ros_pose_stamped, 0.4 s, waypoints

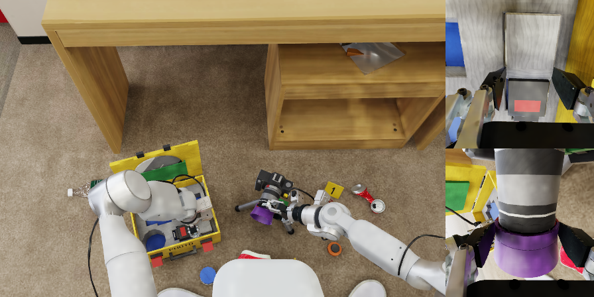R 455 -78 234, 32 64 -69, -29 -63 -72, 71. L 435 177 88, 2 -4 -100, -96 -28 0, 56. Camera -8 50 1581, 47 1 -88, 0 -100 -1
right_pose: {position: {x: 0.4549, y: -0.0775, z: 0.2336}, orientation: {x: -0.899, y: 0.199, z: -0.095, w: 0.379}}
right_gripper: {position: 0.0709}
left_pose: {position: {x: 0.4348, y: 0.1768, z: 0.0884}, orientation: {x: 0.799, y: -0.600, z: 0.019, w: 0.012}}
left_gripper: {position: 0.0560}

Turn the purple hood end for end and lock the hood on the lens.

right_pose: {position: {x: 0.4430, y: -0.0717, z: 0.2337}, orientation: {x: -0.899, y: 0.197, z: -0.091, w: 0.380}}
right_gripper: {position: 0.0491}
left_pose: {position: {x: 0.4349, y: 0.1769, z: 0.0883}, orientation: {x: 0.800, y: -0.600, z: 0.019, w: 0.012}}
left_gripper: {position: 0.0338}
